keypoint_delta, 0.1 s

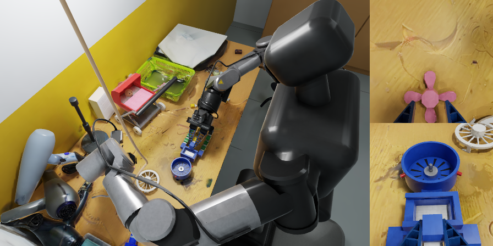R 33 809 483, -37 57 -74, -89 0 45, 18. L -241 804 388, -7 91 41, 99 0 16, 28. Camera 866, 0 81 59, 100 0 0

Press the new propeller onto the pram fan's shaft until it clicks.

R500506500484499508516500492 L500500500495500499504500500
